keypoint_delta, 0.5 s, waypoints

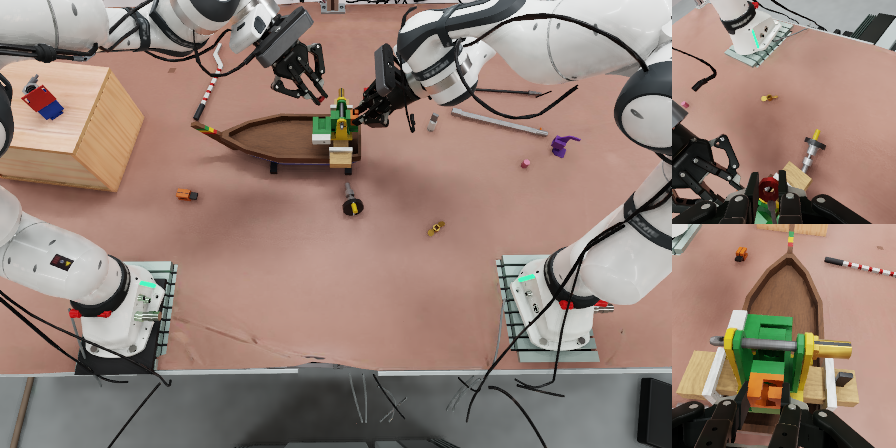R 53 856 638, -71 71 -1, -1 0 100, 29. L -38 707 579, 58 74 -34, -71 25 -65, 20. Camera 1027, 0 93 37, 100 0 0

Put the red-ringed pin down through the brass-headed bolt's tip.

R500500500500500529500500471 L505539536566418484531432464
